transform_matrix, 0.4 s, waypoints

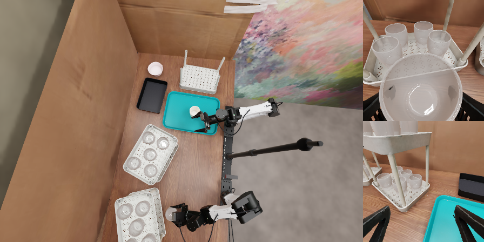R 261 -169 210, 93 30 -22, 30 -95 -1, 82. L 336 377 118, 88 8 -47, 11 -99 2, 70. Camera 314 125 1310, 3 -27 -96, -99 -11 0
right matrix: 0.213 0.304 0.929 0.261 0.054 -0.952 0.300 -0.169 0.976 -0.014 -0.219 0.210; gripper: 0.082
left matrix: 0.468 0.106 0.877 0.336 0.068 -0.994 0.083 0.377 0.881 0.021 -0.473 0.118; gripper: 0.070

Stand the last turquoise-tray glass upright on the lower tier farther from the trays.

right matrix: 0.213 0.283 0.935 0.263 0.062 -0.959 0.276 -0.174 0.975 -0.001 -0.222 0.209
left matrix: 0.466 0.097 0.879 0.386 0.056 -0.995 0.080 0.382 0.883 0.012 -0.469 0.122; gripper: 0.052
